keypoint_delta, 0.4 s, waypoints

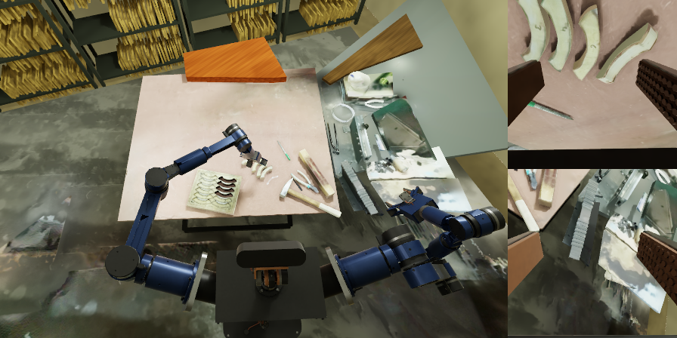R 533 984 388, -2 81 59, 78 -36 52, 74. L 3 1249 695, 14 94 31, -92 0 39, 74. Camera 1332, 0 89 46, 100 0 0

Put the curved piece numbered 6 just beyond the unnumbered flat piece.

R500500500 L500487501495501502504501499
